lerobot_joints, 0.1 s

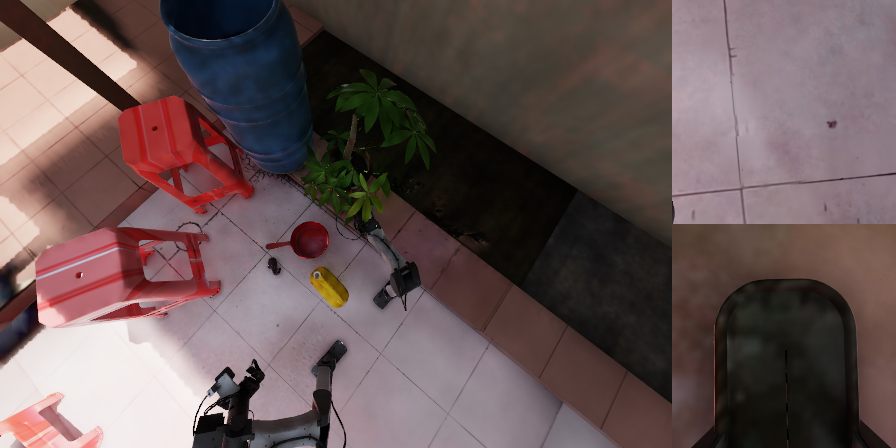R joints -18 101 77 -46 19 38, 361 -404 115, 20 -41 -89, -86 -50 3, 46. L joints 40 89 110 -89 18 37, 270 390 313, 47 0 -88, -1 -100 0, 98. Camera 283 -108 1137, 16 -16 -97, -72 -70 0
{"right_j1.pos": -18.0, "right_j2.pos": 101.3, "right_j3.pos": 77.0, "right_j4.pos": -46.3, "right_j5.pos": 18.8, "right_j6.pos": 38.3, "right_grip.pos": 47, "left_j1.pos": 40.4, "left_j2.pos": 89.1, "left_j3.pos": 110.4, "left_j4.pos": -89.2, "left_j5.pos": 18.0, "left_j6.pos": 37.4, "left_grip.pos": 100}

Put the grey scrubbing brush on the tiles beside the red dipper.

{"right_j1.pos": -17.6, "right_j2.pos": 100.3, "right_j3.pos": 79.1, "right_j4.pos": -47.5, "right_j5.pos": 19.6, "right_j6.pos": 39.0, "right_grip.pos": 0, "left_j1.pos": 40.4, "left_j2.pos": 89.1, "left_j3.pos": 110.4, "left_j4.pos": -89.2, "left_j5.pos": 18.0, "left_j6.pos": 37.4, "left_grip.pos": 100}
